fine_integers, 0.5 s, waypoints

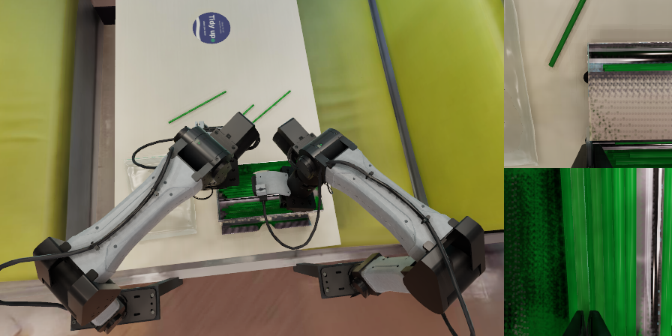R 196 -121 112, -25 26 -93, 96 -3 -27, 4. L 268 35 151, 13 0 -99, 0 -100 0, 2. Camera 89 4 833, 27 -8 -96, -11 -99 5
19616,-12091,11204,-20208,-18919,52,360,26759,3451,15131,-31349,74,-2014,181

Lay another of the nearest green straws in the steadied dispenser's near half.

19497,-11292,10382,-19688,-18599,-37,0,26759,3451,15131,-31344,71,-2009,0
